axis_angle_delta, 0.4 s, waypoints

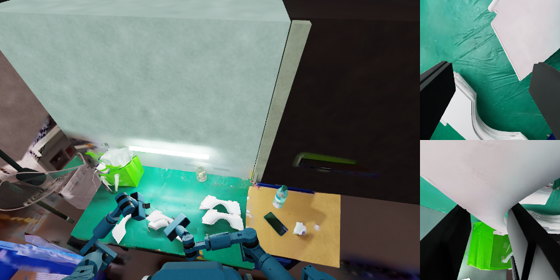R 438 198 114, 58 45 -68, -69 71 -12, 28. L 490 359 148, 20 -13 -97, -96 -25 -16, 54. Camera -45 -48 1334, 69 0 -72, -2 -100 -1

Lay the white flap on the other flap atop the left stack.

right position: 0.5 -0.1 0.8; rotation: -0.83 -0.56 -0.03 0.4; gripper: 1.2
left position: -2.3 -9.2 0.2; rotation: -0.01 0.02 -1.00 30.8; gripper: 5.4
